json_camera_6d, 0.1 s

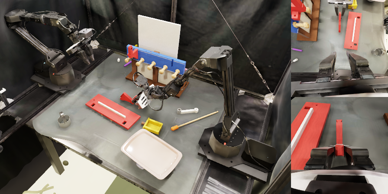R -59 16 1191, -71 16 68, 48 -60 64, 14. L -280 -183 1157, 52 77 38, -40 61 -69, 30. Camera 855, 0 -74 -68
{"right": {"position": [-0.059, 0.016, 1.191], "rotation": [-0.510, -0.786, -0.351, 0.481, -0.598, 0.641], "gripper": 0.014}, "left": {"position": [-0.280, -0.183, 1.157], "rotation": [0.755, -0.211, -0.621, -0.397, 0.607, -0.688], "gripper": 0.030}}

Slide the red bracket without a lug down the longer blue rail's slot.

{"right": {"position": [-0.056, -0.003, 1.170], "rotation": [-0.511, -0.790, -0.338, 0.493, -0.591, 0.638], "gripper": 0.000}, "left": {"position": [-0.280, -0.183, 1.157], "rotation": [0.756, -0.208, -0.621, -0.398, 0.607, -0.688], "gripper": 0.031}}
